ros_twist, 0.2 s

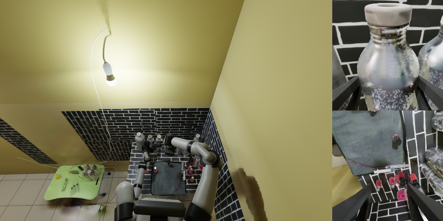R 413 -40 299, -1 0 -100, 98 -20 -1, 46. L 596 147 139, 98 -14 -14, -14 -99 0, 65. Camera -97 -24 1279, 70 3 -72, 5 -100 1

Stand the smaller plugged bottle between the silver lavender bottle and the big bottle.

right_twist: {linear: {x: 0.000, y: 0.000, z: 0.000}, angular: {x: 0.00, y: 0.00, z: 0.00}}
right_gripper: {position: 0.048}
left_twist: {linear: {x: 0.003, y: 0.002, z: -0.044}, angular: {x: 0.00, y: 0.02, z: 0.00}}
left_gripper: {position: 0.050}
